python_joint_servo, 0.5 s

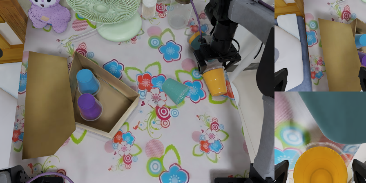R joints 9 133 106 -78 1 -2, 380 -251 48, -25 -5 -97, 19 -98 0, 80. L joints 12 74 90 -80 6 10, 269 352 308, 45 0 -89, 1 -100 1, 90. Camera 2 6 712, 40 0 -92, 0 -100 0
right.servo_j([0.156, 2.316, 1.849, -1.354, 0.009, -0.032])
right.gripper.move(0.080)
left.servo_j([0.213, 1.285, 1.564, -1.390, 0.100, 0.181])
left.gripper.move(0.090)

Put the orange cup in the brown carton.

right.servo_j([0.182, 2.209, 1.911, -1.532, -0.004, -0.001])
right.gripper.move(0.079)
